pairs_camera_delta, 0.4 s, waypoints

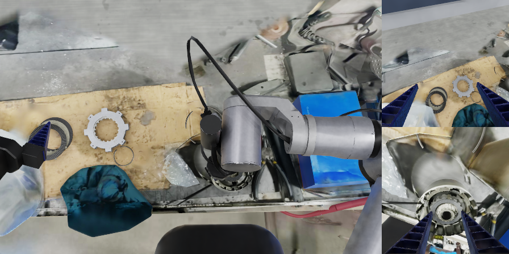R 98 97 902, 0 27 96, 85 -50 14, 53. L -308 -15 681, 22 -62 75, 97 25 -8, 103. Camera 944, 0 -27 -96

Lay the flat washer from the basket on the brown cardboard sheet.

R: position x=-1 y=-6 z=-22 rotation rx=-0.3 ry=+0.1 rz=+0.1 grip=-5
